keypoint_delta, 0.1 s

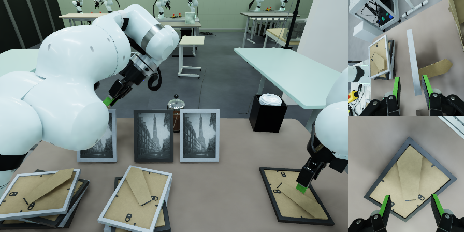R 386 478 385, 1 100 0, -80 0 -61, 72. L -238 360 652, -68 64 -36, 4 52 85, 42. Camera 565, 0 54 84, 100 0 0

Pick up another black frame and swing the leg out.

R500500500503500503496500497 L495484493513516509504505494
